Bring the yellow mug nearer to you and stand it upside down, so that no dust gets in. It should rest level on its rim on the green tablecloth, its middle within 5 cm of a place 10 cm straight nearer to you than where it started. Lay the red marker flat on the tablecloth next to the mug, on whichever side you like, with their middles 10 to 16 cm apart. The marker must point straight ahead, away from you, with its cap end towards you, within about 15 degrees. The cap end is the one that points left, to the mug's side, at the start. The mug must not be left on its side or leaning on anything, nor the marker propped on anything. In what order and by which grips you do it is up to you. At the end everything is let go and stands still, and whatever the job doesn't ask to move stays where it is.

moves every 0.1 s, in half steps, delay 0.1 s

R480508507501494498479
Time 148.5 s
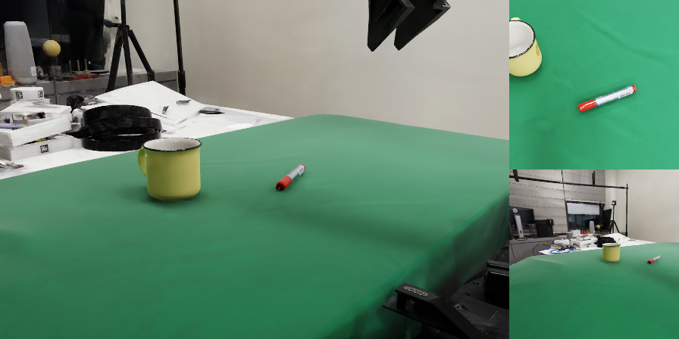C516 R545508423449571548567498574073

R460518514501488498479
R423538523503474495490
R396562526503462490508
R382576526503448486500
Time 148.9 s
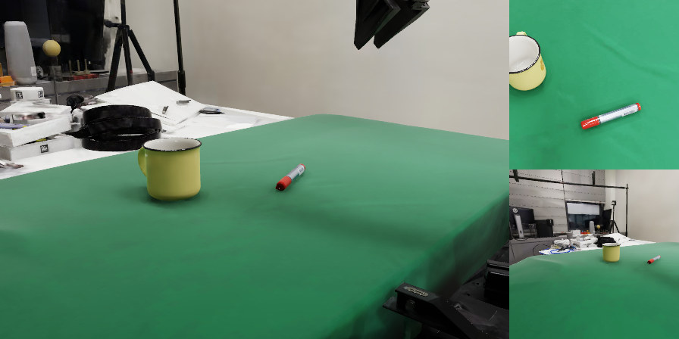C516 R537508427445568548563497577053

R382578523504440484500
R382572523508430486500
R378568521510420487500
R386568516511414488500
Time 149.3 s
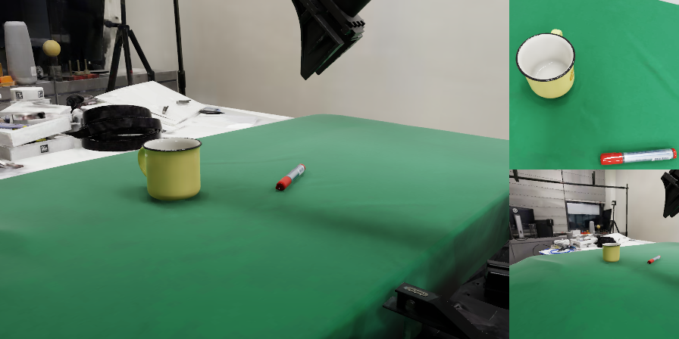C516 R517519433437570534540491591052

R393568511511410488500
R408568501512408486500
R414568498513408489500
R423566494514406492500
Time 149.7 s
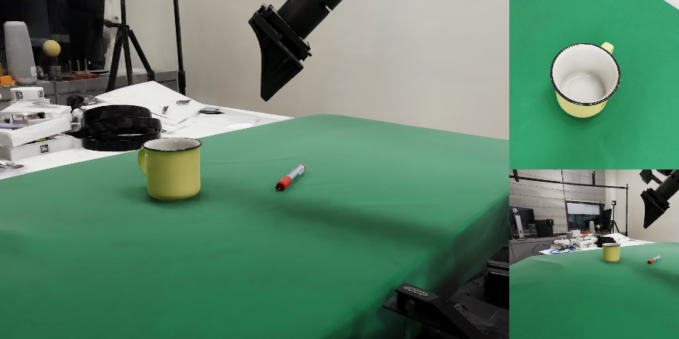C516 R500527437433573510500486599052

R430566490514406492500
R445558487514418496500
R455552486513430501500
R474538485509454500500
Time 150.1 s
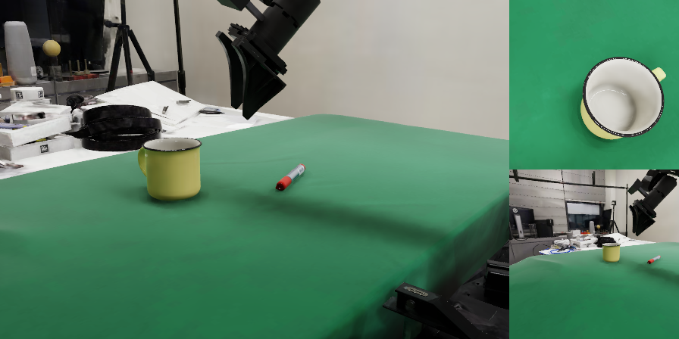C516 R491533436438577487460482590052

R482530487504470500500
R491530488499484497500
R493534487497490496500
R498540487494492494500
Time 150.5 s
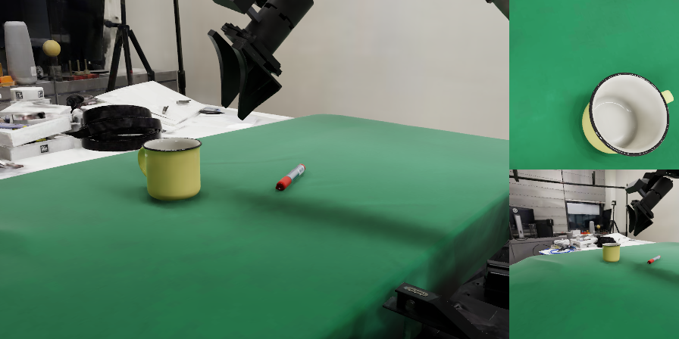C516 R488533436438576483449477582052

R499542486494494494500
R500538488494496494500
R501526489496498495500
R504516493
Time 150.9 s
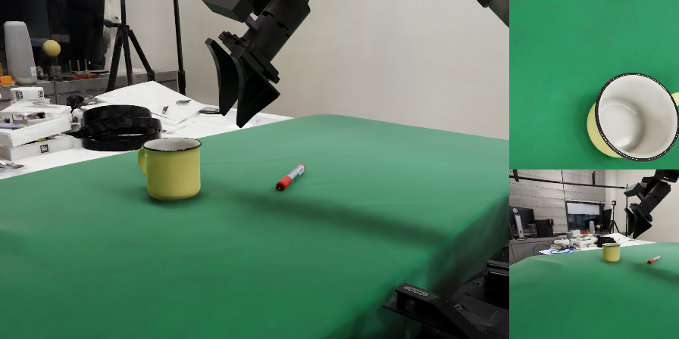C516 R487536435439577480446478581052

R505510496
R505510498
R503506499
R503504499
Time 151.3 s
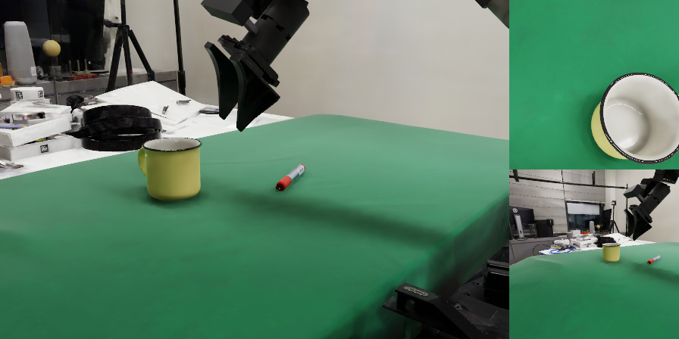C516 R488537434440577479446480581052

hold
hold
hold
hold
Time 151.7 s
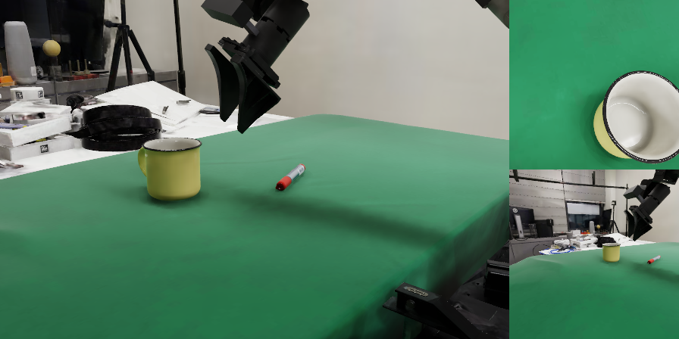C516 R488538434440577479445480581052

R474504490
R446508479
R441506478
R437510478
R442508488503504502500
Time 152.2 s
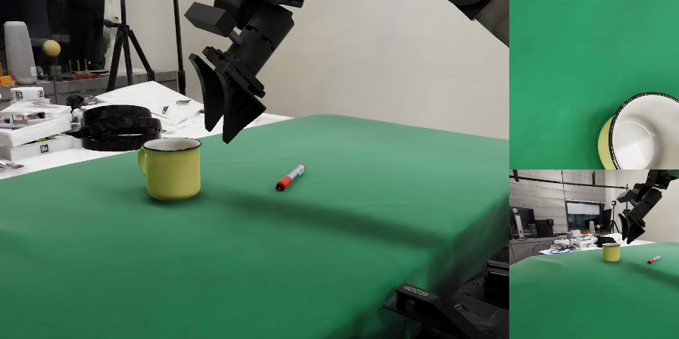C516 R481542429441577476443482580052

R455504502504506500500
R463510504504508500500
R470512504504508500500
R472510505506508501500
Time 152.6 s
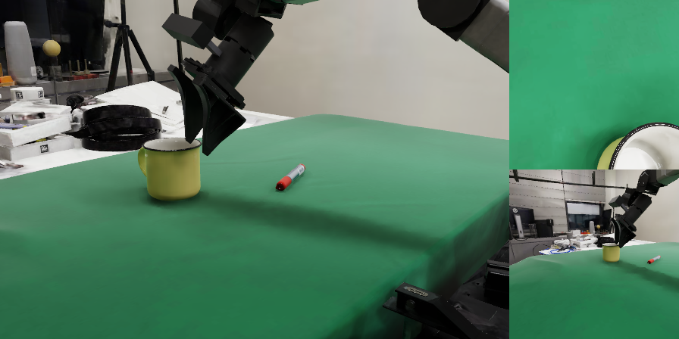C516 R474546426442577475443482580052

R472506505505506503500
R477498508505506503500
R481494510505506503500
R481492513507506504500
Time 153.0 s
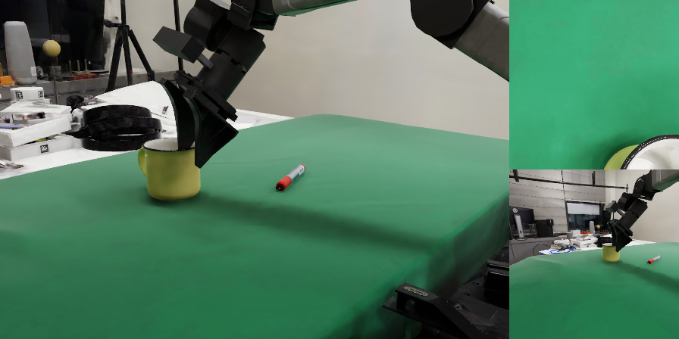C516 R472550425442578475443483580052

R480494512507506504500
R479498509505504503500
R480502507505504503500
R483502509505504503500
